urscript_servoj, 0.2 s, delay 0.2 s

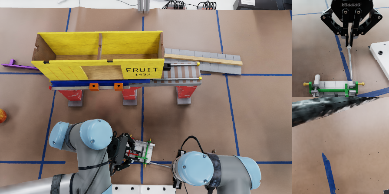R joints 6 -70 114 -90 95 -172, 178 -138 29, -1 0 -100, -97 23 1, 8. L joints -16 -130 -96 46 -246 -171, 228 13 43, -16 -69 -71, -97 22 0, 26. Camera 188 -17 806, 35 -1 -94, -1 -100 1
servoj([0.1127, -1.2293, 1.9849, -1.5683, 1.6548, -2.9950]) # right
rq_move(231) # right
servoj([-0.2830, -2.2722, -1.6763, 0.8012, -4.2991, -2.9840]) # left
rq_move(180) # left

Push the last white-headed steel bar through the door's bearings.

servoj([0.1124, -1.2105, 1.9743, -1.5766, 1.6455, -3.0032]) # right
rq_move(255) # right
rq_move(253) # left
